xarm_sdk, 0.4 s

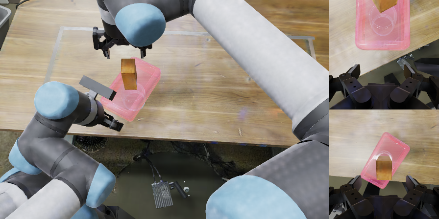R 435 165 287, 1 0 -100, 7 -100 0, 85. L 306 229 141, 27 -14 -95, -44 -90 0, 85. Camera -11 48 896, 42 0 -91, 4 -100 2
right.set_servo_cartesian([434.5, 164.9, 287.3, -179.8, -0.3, 4.3])
right.set_gripper_position(847)
left.set_servo_cartesian([305.5, 229.1, 140.8, 179.8, -17.9, -26.4])
left.set_gripper_position(849)

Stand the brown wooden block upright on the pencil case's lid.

finish()
